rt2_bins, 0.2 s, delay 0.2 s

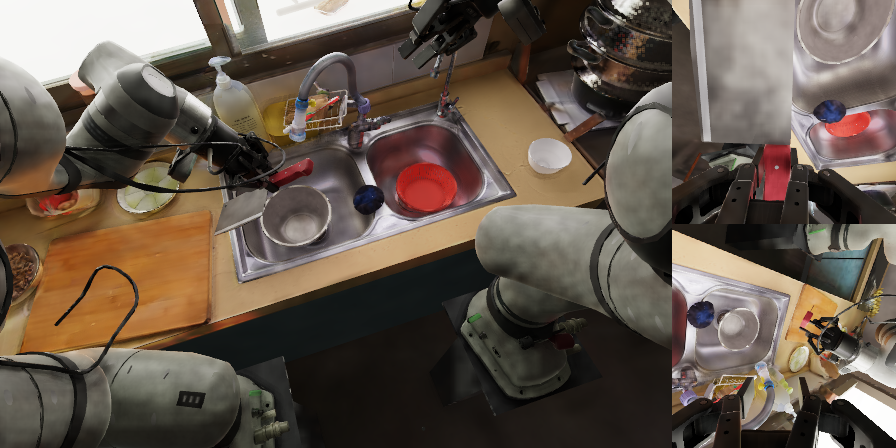R 379 -220 428, 10 74 -66, -23 66 71, 49. L 362 78 241, -23 -53 -82, 92 -39 -1, 28. Camera -127 33 831, 51 -7 -86, -29 -95 -9

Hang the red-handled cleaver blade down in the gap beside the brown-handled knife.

0 128 128 128 128 128 128 114 128 110 134 123 129 145 254
